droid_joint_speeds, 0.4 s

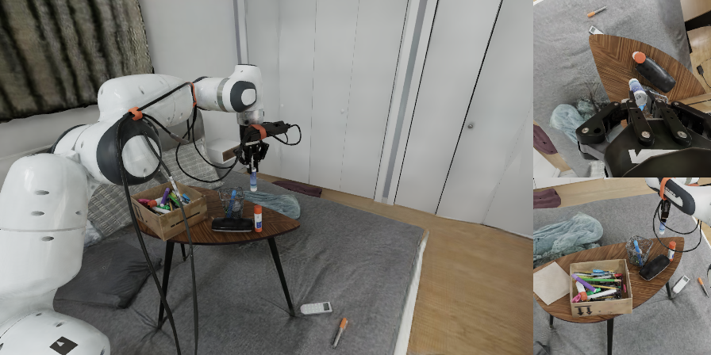R joints 7 28 -15 -69 6 96 -64, 696 -42 228, 4 1 -100, -85 52 -3, 24. Camera -95 -448 597, 83 37 -41, 40 -92 -1

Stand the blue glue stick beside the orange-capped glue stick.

[0.00, 0.05, -0.03, -0.18, 0.04, 0.19, 0.27, 1.00]
